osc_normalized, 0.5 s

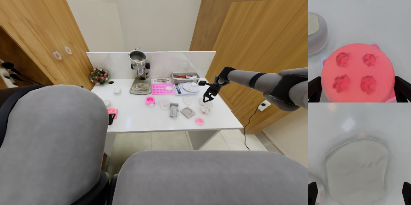R 587 -342 51, 9 10 -99, 76 -65 0, 89. L 440 362 36, 85 -18 -50, -21 -98 0, 75. Base. Camera 67 61 534, 70 0 -72, 0 -100 0

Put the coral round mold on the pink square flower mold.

[0.002, 0.003, 0.000, 0.000, 0.000, 0.000, -1.00, -0.002, -0.008, -0.016, -0.002, 0.007, 0.000, -0.99, 0.000, 0.000, 0.000]
